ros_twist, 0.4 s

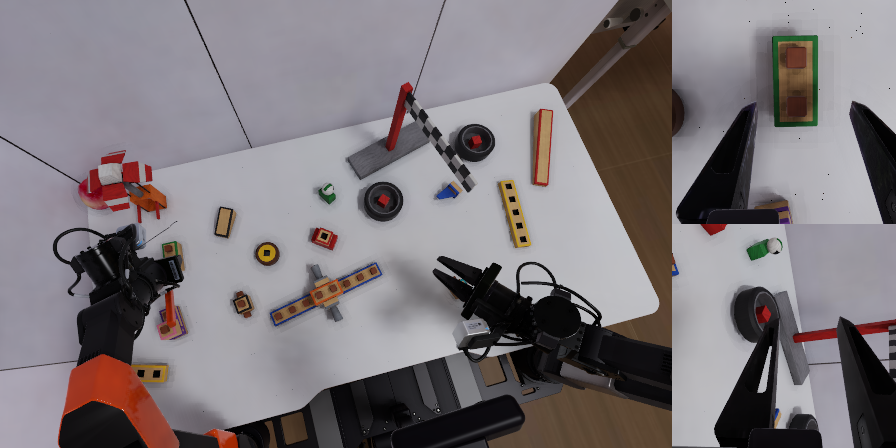R 232 -117 180, 76 60 -25, 44 -19 88, 32. L 400 394 69, 50 -2 -86, -2 -100 2, 54. Camera 177 86 823, 27 -7 -96, -26 -97 0

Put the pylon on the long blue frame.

right_twist: {linear: {x: -0.007, y: 0.018, z: -0.002}, angular: {x: 0.02, y: 0.04, z: 0.06}}
right_gripper: {position: 0.033}
left_twist: {linear: {x: 0.010, y: 0.001, z: -0.019}, angular: {x: 0.00, y: 0.00, z: 0.01}}
left_gripper: {position: 0.054}
